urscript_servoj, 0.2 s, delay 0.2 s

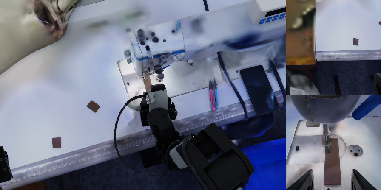R joints 18 111 30 56 20 8, 420 -155 30, 92 -6 -40, -7 -100 1, 44. L joints 12 77 99 -83 7 11, 277 269 306, 49 -1 -87, 0 -100 1, 98. Camera 51 -17 1045, 35 -10 -93, -28 -96 0
servoj([0.3118, 1.9313, 0.5245, 0.9721, 0.3528, 0.1454]) # right
rq_move(141) # right
servoj([0.2149, 1.3353, 1.7200, -1.4530, 0.1181, 0.1858]) # left
rq_move(0) # left

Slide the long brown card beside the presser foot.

servoj([0.3104, 1.9663, 0.5338, 1.0022, 0.3498, 0.1446]) # right
rq_move(140) # right
